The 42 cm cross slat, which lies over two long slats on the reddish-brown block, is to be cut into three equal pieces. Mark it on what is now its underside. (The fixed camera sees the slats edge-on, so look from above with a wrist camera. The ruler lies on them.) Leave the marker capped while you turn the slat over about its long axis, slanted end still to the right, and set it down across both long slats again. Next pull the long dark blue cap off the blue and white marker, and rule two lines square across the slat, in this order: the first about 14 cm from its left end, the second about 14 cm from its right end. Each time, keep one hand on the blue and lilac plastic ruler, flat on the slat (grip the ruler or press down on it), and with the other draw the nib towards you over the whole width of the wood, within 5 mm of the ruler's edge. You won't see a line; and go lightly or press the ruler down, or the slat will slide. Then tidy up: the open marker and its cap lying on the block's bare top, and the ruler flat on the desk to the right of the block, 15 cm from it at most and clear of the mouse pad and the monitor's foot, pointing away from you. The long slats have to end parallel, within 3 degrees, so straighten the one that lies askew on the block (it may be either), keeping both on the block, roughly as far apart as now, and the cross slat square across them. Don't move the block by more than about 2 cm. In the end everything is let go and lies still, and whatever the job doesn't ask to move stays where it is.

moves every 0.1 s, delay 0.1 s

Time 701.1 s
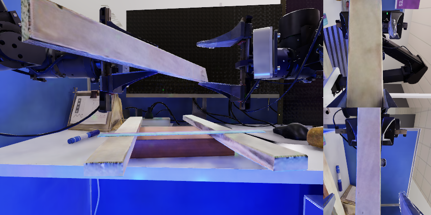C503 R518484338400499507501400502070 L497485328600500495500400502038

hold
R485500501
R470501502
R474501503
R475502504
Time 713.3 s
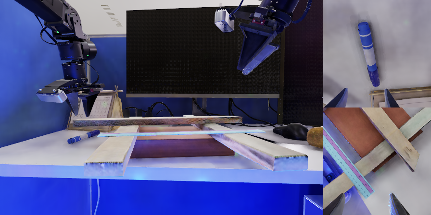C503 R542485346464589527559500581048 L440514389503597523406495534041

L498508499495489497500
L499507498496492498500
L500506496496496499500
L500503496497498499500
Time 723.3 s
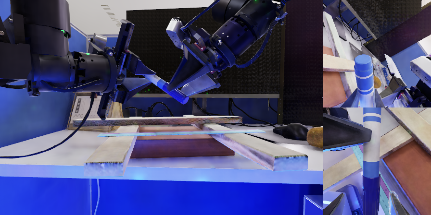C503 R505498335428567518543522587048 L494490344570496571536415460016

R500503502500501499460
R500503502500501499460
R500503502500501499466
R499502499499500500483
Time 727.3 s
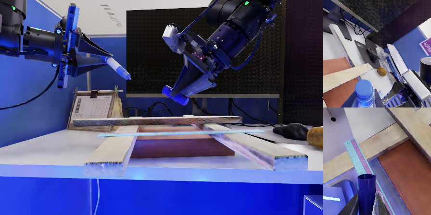C503 R506499340434574514539517591018 L470478357584507554541426447015

R511510512503484484490 L492495516516508514490
R512509513503484484490 L492496516516508514490
R512511514503484483490 L492496516516508513490
R513512514502484483490 L491496515515508513490
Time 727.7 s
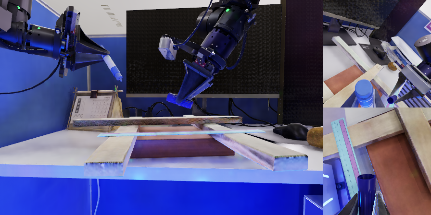C503 R509502346448585506523507597018 L466475363587511547545447428015

R514515516502484483490 L493497512512506511490
R516516517502484484490 L495499509509505508490
R516517518502484484490 L498502504505503505490
R516517519502485484490 L499502501
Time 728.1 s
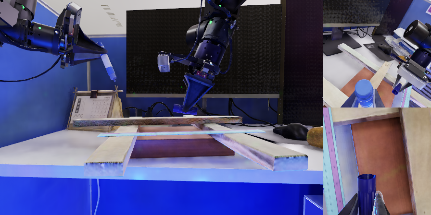C503 R514508354465594501505501600018 L464473367589514543545462419015

R512520512501489488490
R508522505500493493490
R505518501499496497490
R503515500
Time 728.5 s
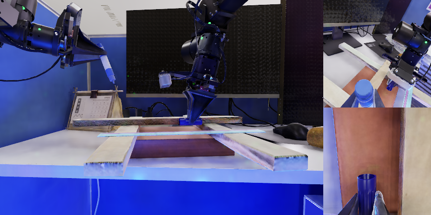C503 R516516357475597498496501600018 L464474367589515543545463419015

R501511500
R501510500
R501506500
R502503499
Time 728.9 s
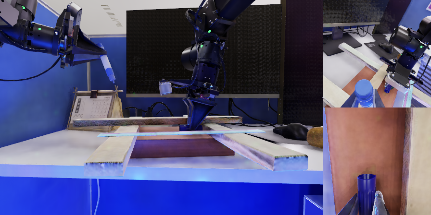C503 R517519357475597498495501600018 L464474367589515543545462419015

R501501499500500499514
R501501498500500499508
R501501498500500499506
R501500498
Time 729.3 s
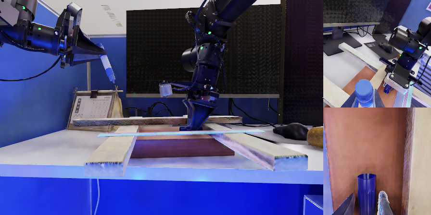C503 R517520357475597498495501600026 L464474367589515543545462419015

hold
hold
hold
R501483498500500501500
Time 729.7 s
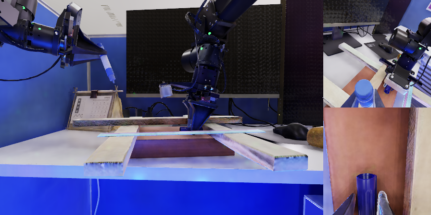C503 R517520357476597498495501600026 L464474367589515543545462419015

R501469497500500503500
R501464497500500503500
R505476486498499511507
R510489476497499518507
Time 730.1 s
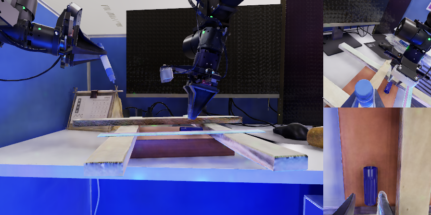C503 R518509355471596498495500600028 L464474367589515543545462419015

R511493475498500522510
R506493481500500522506
R501495487501499517500
R501496489501499514506
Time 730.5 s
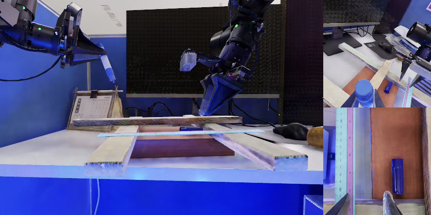C503 R523507346450586496496502600037 L464474367589515543545462419015

R502496490500499513506
R502496491500499512500
R501496492500499510500
R500496493500499509500
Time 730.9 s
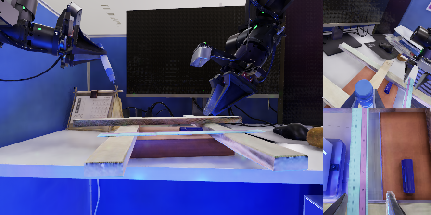C503 R524507342440580496496502600043 L464474367589515543545462419015

R500497494500500508500
R501497495500500508500
R501497495500500508500
R501497495500500508500
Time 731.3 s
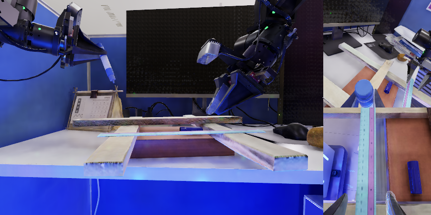C503 R525506339434575496496502600043 L464474367589515543545462419015

R499498497500499505500
R498498500500499503500
R498498500
R498498500
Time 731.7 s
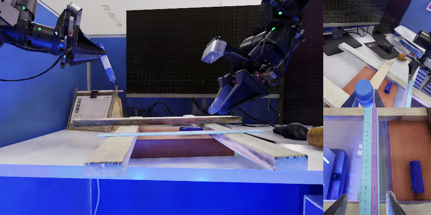C503 R526506338432573496495501600043 L464474367589515543545462419015

R498498500
R498498500
hold
hold
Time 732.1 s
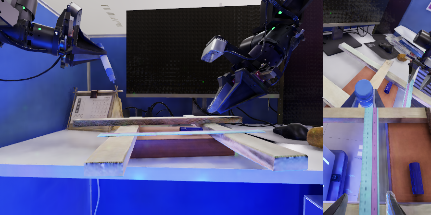C503 R525505338431572496495501600043 L464474367589515543545462419015

hold
hold
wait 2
R490511499
R479521498
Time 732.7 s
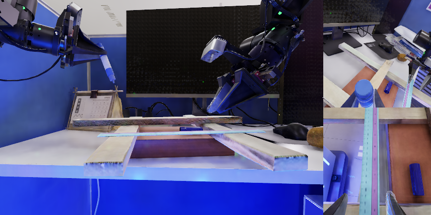C503 R524506338430572496495501600043 L464474367589515543545462419015

R475526498
R477524500
R484518502
R489513502
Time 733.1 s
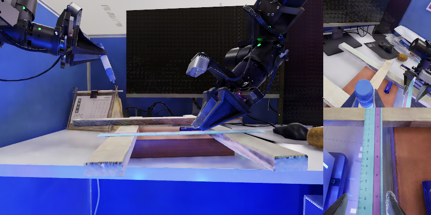C503 R515515337430571494493502600043 L464474367589515543545462419015

R496507502
R499505501
R501504501501502499460
R501503501501502499460
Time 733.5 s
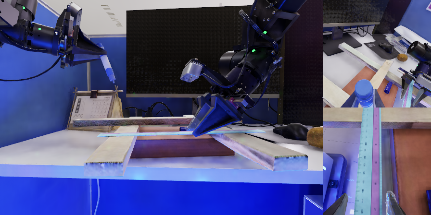C503 R514516337429571495494501600029 L464474367589515543545462419015

R501501501501501499471
R501501501501501498473
R501501501501501498473
R502501501500501499473
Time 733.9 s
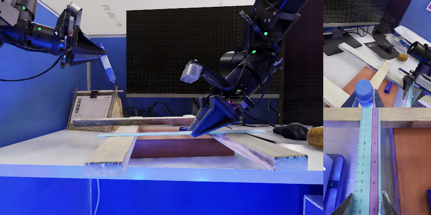C503 R514516337430571496495501600028 L464474367589515543545462419015

R502486501
R501471500
R500463500
R496463501500505501490
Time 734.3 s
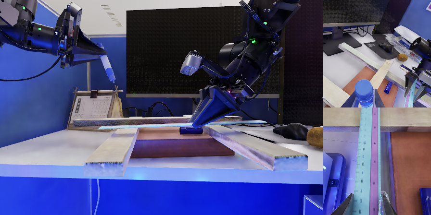C503 R514508338430572497496500600028 L464474367589515543545462419015

R493465501499511500490
R488476503499517501490
R485489507499521501490
R485498509499523501490
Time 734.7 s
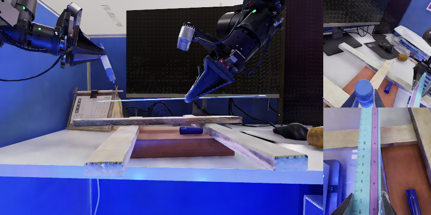C503 R511500338432573509514500599028 L464474367589515543545462419015

R485498510500524501490
R485496511500524502490
R485496512500524502490
R485496512501524502490
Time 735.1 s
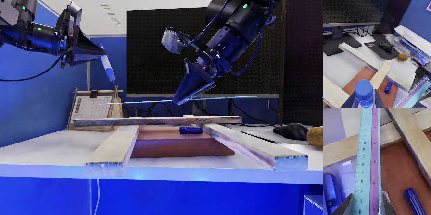C503 R506501341438574528541500591028 L464474367589515543545462419015

R485495511501524502490
R485495511501524502490
R485495511501524502490
R485496512501524502490
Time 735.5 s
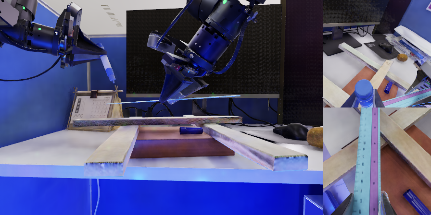C503 R501501344449574545566499575028 L464474367589515543545462419015

R484497512501524502490
R483496513502524502490
R483495513502524502490
R484496512502524502490
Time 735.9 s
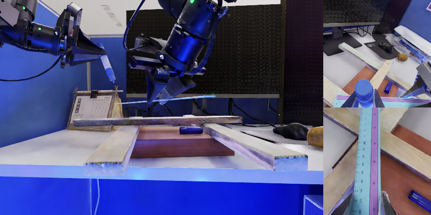C503 R495501347464573558584498554028 L464474367589515543545462419015

R485497511501525501490
R486498510500525501490 L503510506500503500490
R487499510500525501490 L507520511500506500490
R488499509501524500490 L509526513500507500490
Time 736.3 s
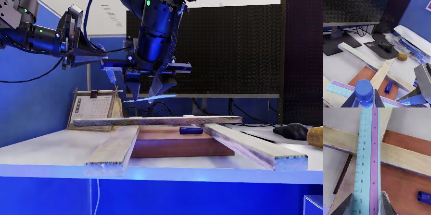C503 R488500350482573566596499528028 L465478369590515540543461419015

R489500508501523500490 L510522511501507500490
R494499505501515500490 L507512507502505500490
R499506504501509500490 L506510506502505500490
R500510504501506500490 L506510506502505500490
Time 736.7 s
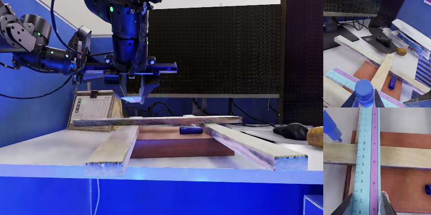C503 R485501352496573568600498509028 L468484373593515534537461416015

R498511504501504500490 L506512506502504500490
R497508503502503501490 L505510504502504500490
R498505503502502501490 L504506504502503500490
R499506503 L504505503501503500490
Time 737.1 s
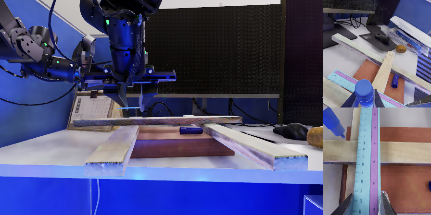C503 R485506352498573568600498505028 L469489375594515530534461414015

R500507503 L504505502
R500507503 L503506501501503500490
R500507503 L503506502
R499505503 L503504501
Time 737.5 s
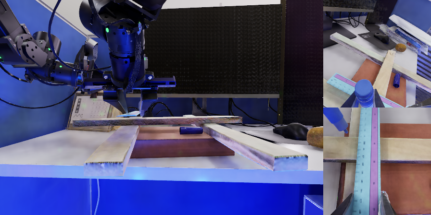C503 R485509352498573568600498505028 L470491377595515528531461413015

R499502503 L502502500
R500500503
R500500503
R500499503
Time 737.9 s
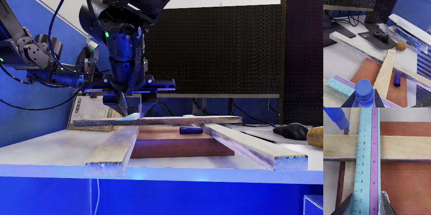C503 R485509352498573568600498505028 L470492377595515527531461413015

R500499502
hold
hold
hold
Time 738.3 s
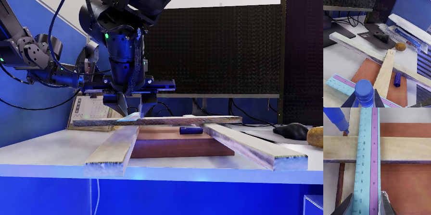C503 R485509352498572569600498505028 L471491377595515527531462413015

hold
R500501501
hold
R500502500
R500503500
R500504499
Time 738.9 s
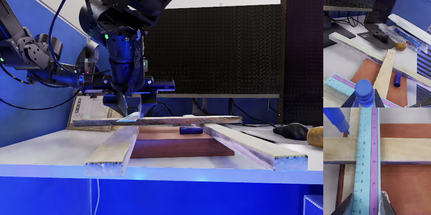C503 R485509353498572569600498504028 L471491377595515527531462413015

R501505499
R501505499
R501504499
R501504499
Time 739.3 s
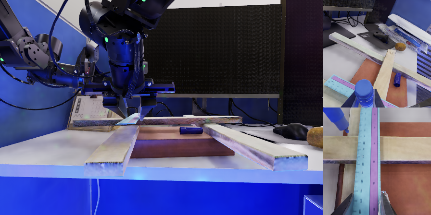C503 R485511353498572569600498504028 L471491377595515527531462413015

R501504499
R501505500
R501505499
R501505499
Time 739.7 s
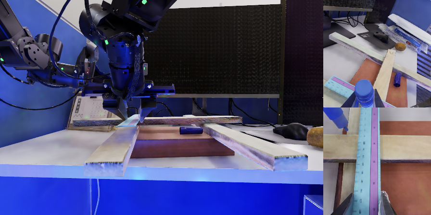C503 R485512353498572569600498504028 L471491377595515527531462413015

R501504499
R500504500
R501505499
R501505499
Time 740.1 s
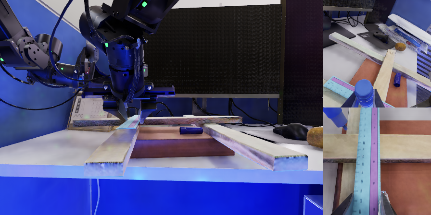C503 R485512353498572570600499504028 L471491377595515527531462413015

R501506498
R501507498
R501507498
R500500500500500500490
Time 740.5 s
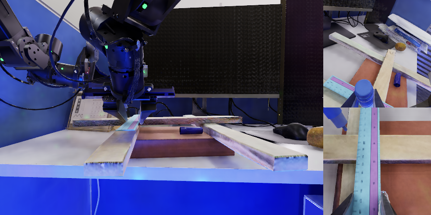C503 R484512353498571570600499504028 L471491377595515527531462413015

hold
hold
hold
R500501500
R500502500
R500502500
R500502500
R500502500
R500502500
R500502500
R500502499
R500502499
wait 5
L502503501
L503506502
L503507502
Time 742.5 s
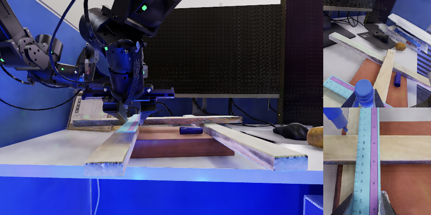C503 R484513354498571571600499504028 L471492377595515527530462413015

L503507503
L503506503
L503507503
L502505503
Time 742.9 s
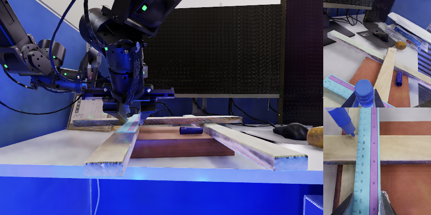C503 R484513354498571571600499504028 L473495377595514526530462412015

L500503503
L499501502
L499500502
L499500502
L499501502
hold
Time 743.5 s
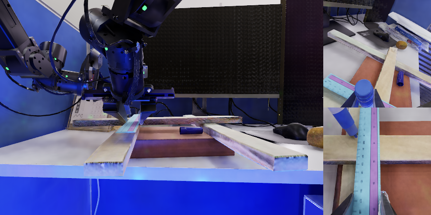C503 R484513354498571571600499504028 L473496378595515527530462412015

hold
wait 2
L500501499
L500502499
L500503499
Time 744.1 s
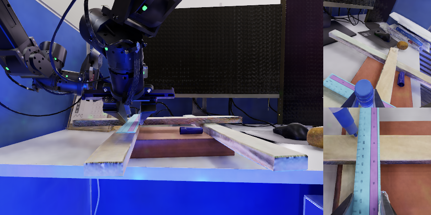C503 R484513354498571571600499504028 L473496378595515527531462413015

L500503499
L500504499
L500504499
L500504499
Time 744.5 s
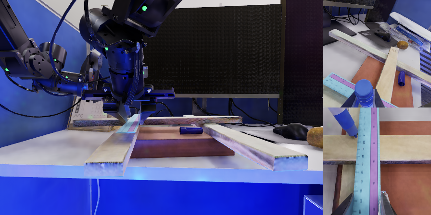C503 R484513354498571571600499504028 L473496378595514527531462413015

L500505499
L500506499
L500500500500500500490
hold
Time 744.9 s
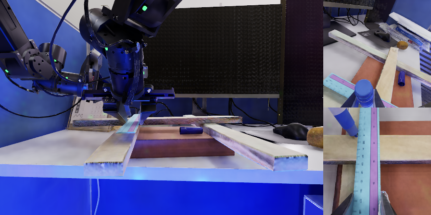C503 R484513354498571571600499504028 L473496378595514527530463412015

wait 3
L500503500
L500502500
hold
L500502500
L500509497
L501510495
L501509493
L501509492
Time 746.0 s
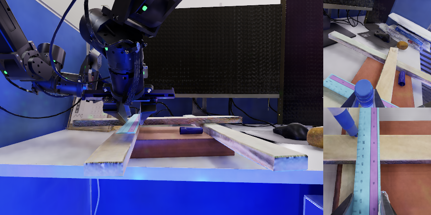C503 R484513353498571570600499504028 L473496377595512527530466411015

L501508490497500500490
L501508489496501500490
L502508488495501500490
L502508487494502500490
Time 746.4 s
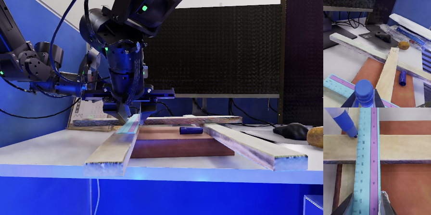C503 R484513353498571570600499504028 L472496376595512529532468411015

L503508486495502500490
L503508486495502500490
L504509486495502500490
L504509486495503500490
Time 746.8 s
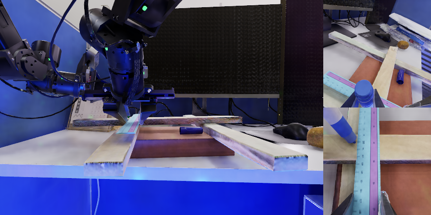C503 R485513353498571570600499504028 L472496374595513530533468411015

L504508485495503500490
L505508484495503500490
L505508484495503500490
L505507485495503499490
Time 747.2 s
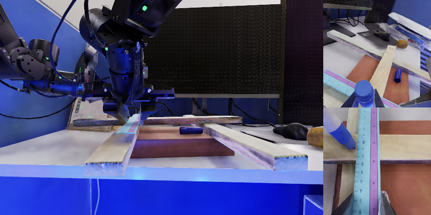C503 R485513353498571570600499504028 L472496371594513530533467411015

L505506485495503499490
L505506485495503500490
L504506487495503500490
L504506490496503500490
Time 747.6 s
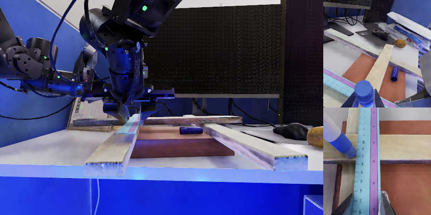C503 R485513353498571570600499504028 L473496369595513530533466412015

L503506492496503499490
L503506492496503499490
L500500500500500500490
hold
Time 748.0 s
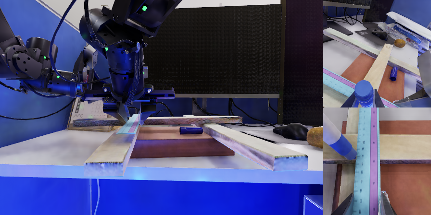C503 R485513353498571570600499504028 L473496369595513530533466412015

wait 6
L500501498498501500490
L500501496496503499490
L501501494497503499490
L501501492498502499490
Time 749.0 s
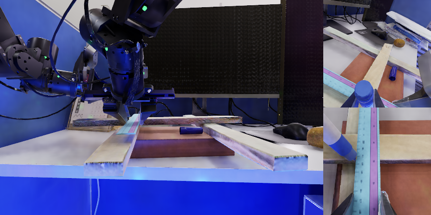C503 R485513353498571570600499504028 L473497368595514528531464412015

L500501494
L500500495
L500498499
L500500499
